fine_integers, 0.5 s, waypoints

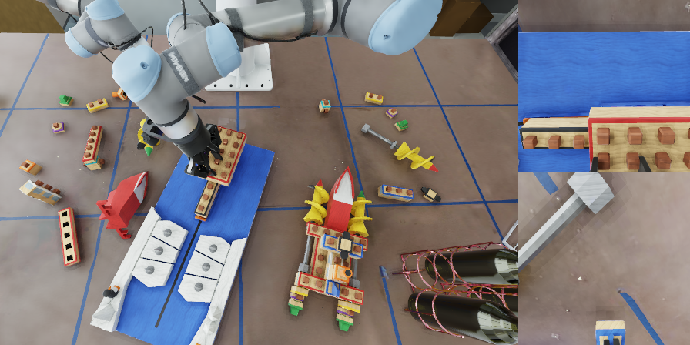R 226 -200 57, 26 44 -86, -86 50 0, 6. L 510 -66 139, 5 26 -96, -93 35 5, 46. Camera 795 8 705, -42 7 -91, 6 100 5
22607,-19979,5707,-13212,23018,3603,627,51008,-6553,13881,-16616,24233,2856,4570

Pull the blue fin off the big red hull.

22579,-20013,5674,-13229,23016,3600,31,51036,-6618,13121,-16575,23965,2111,589
